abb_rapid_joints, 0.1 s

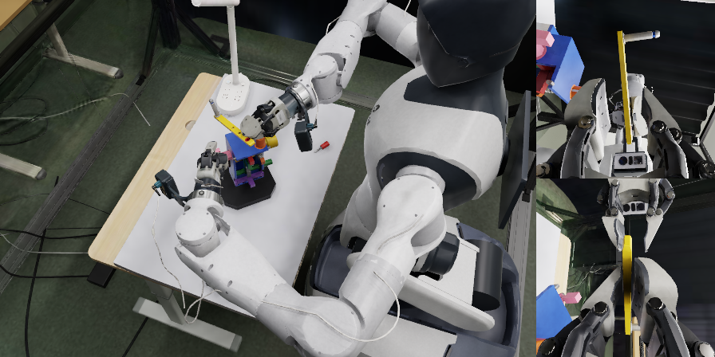R joints -4 -54 0 -124 -76 -3 31, 395 129 377, 49 86 -12, 27 -2 96, 7. L joints 24 -15 -16 -99 -85 3 -49, 454 186 370, 32 -94 -13, 16 -8 98, 29. Camera 110 743 1244, 19 -51 -84, -94 -35 0
T_ROB_R: MoveAbsJ [-3.7,-53.9,0.1,-123.6,-76.0,-2.7,30.8], vmax, fine, tool0;
T_ROB_R: g_MoveTo 7.2;
T_ROB_L: MoveAbsJ [23.8,-14.7,-16.3,-98.8,-85.0,2.5,-49.4], vmax, fine, tool0;
T_ROB_L: g_MoveTo 29.4;

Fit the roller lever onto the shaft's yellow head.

T_ROB_R: MoveAbsJ [-4.8,-57.7,-0.9,-120.8,-79.7,-0.6,29.4], vmax, fine, tool0;
T_ROB_R: g_MoveTo 0.0;
T_ROB_L: g_MoveTo 28.5;
